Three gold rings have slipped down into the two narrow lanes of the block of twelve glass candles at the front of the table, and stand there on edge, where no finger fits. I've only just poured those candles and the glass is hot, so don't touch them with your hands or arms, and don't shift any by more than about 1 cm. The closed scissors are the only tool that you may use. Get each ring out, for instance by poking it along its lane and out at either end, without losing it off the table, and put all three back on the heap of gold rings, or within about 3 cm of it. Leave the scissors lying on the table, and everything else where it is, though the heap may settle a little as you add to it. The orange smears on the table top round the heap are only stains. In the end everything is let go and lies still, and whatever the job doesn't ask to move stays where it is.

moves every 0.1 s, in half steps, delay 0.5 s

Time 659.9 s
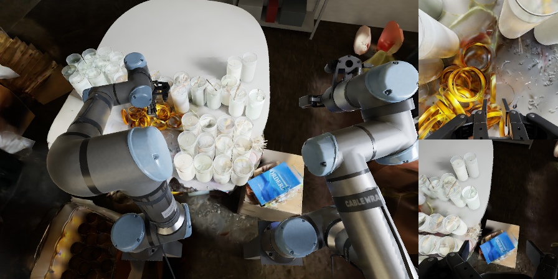C560 R587648360500587549600501497087 L435718403500600500508500400026

L499456483500500500540
L499412468500500500540
L499368454498500499540
L499340446500500500540
L498324441500500500540
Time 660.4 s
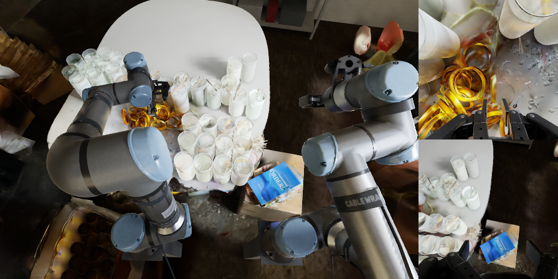C560 R587648360500587549600501497087 L435717403500600500508500400026

L499362452500500500533
L499360452500500500520
L500400465500500500520
L499430475500500500509
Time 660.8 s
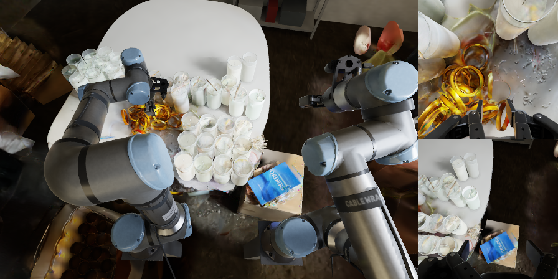C560 R587648360500587549600501497087 L435709400500600500508500400047

L500458485
L500480492
L499490496
L499496498
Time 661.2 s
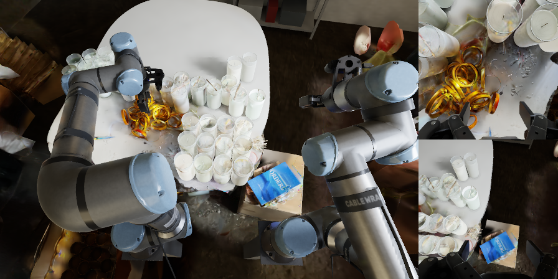C560 R587648360500587549600501497087 L435691394500600500508500400082

hold
hold
hold
L501504502
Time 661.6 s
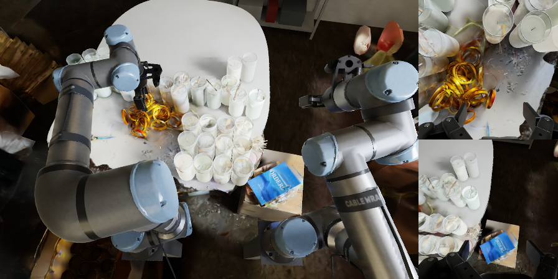C560 R587648360500587549600501497087 L435684392500600500508500400087

L501504502
L502504501
L502504501
L501504498
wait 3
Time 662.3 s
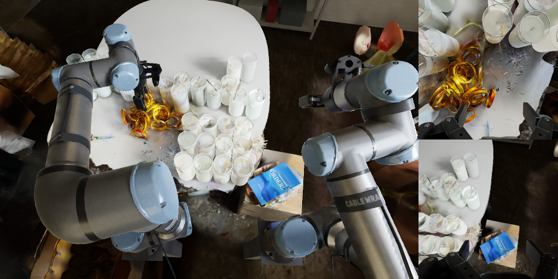C560 R587648360500587549600501497087 L435683392500600501508501400087

hold
hold
hold
hold
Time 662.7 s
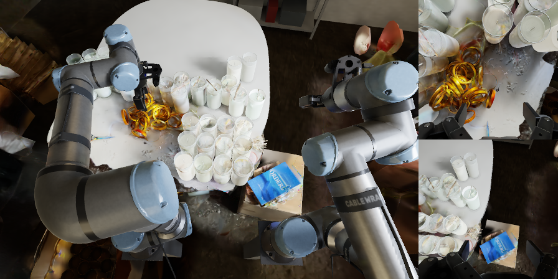C560 R587648360500587549600501497087 L435684392500600500508500400087

hold
hold
hold
hold
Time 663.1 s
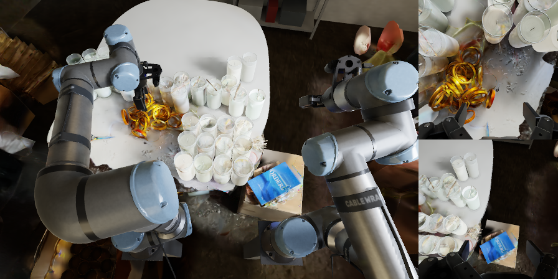C560 R587648360500587549600501497087 L435684392500600500508500400087

hold
hold
hold
hold
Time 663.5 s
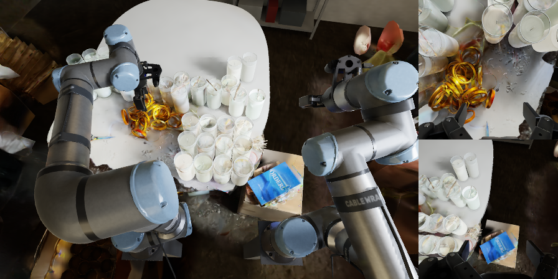C560 R587648360500587549600501497087 L435684392500600500508500400087

done
